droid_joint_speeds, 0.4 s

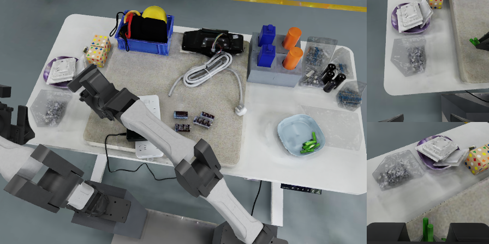R joints 63 143 140 -39 -2 -1, 282 312 84, 31 67 -68, 91 -42 0, 13. L joints 75 80 83 -85 33 72, 115 467 173, 56 -1 -83, 1 -100 1, 73. Camera -59 -45 873, 41 10 -91, 23 -97 0

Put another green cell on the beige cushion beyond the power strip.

[0.00, 0.01, 0.02, -0.01, 0.01, -0.01, 0.68, 0.00, 0.00, 0.00, 0.00, 0.00, 0.00, 0.01]
